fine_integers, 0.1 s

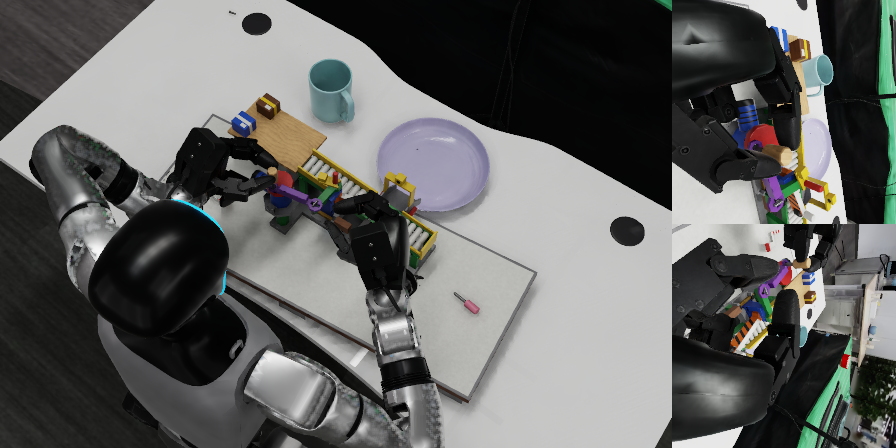R 273 -18 258, -8 99 -9, 98 9 19, 15, tips -9 73 130, -6 97 127, -48 45 62. L 309 117 206, 44 -86 -26, -88 -46 4, 14, tips 6 -79 129, 8 -95 128, -40 -46 63. Camera -286 -384 1383, 42 27 -86, 55 -84 0
27263,-1847,25812,-11068,-14566,-12443,1454,-857,7292,12961,-629,9703,12715,-4768,4532,6248,30858,11688,20645,17947,-10519,13436,1361,608,-7899,12863,805,-9534,12771,-3996,-4614,6303

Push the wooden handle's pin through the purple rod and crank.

27269,-1849,25822,-11062,-14563,-12448,2000,-855,7312,12956,-628,9699,12713,-4768,4533,6244,30844,11692,20212,17964,-10518,13450,0,605,-7888,12867,783,-9620,12803,-3996,-4614,6299
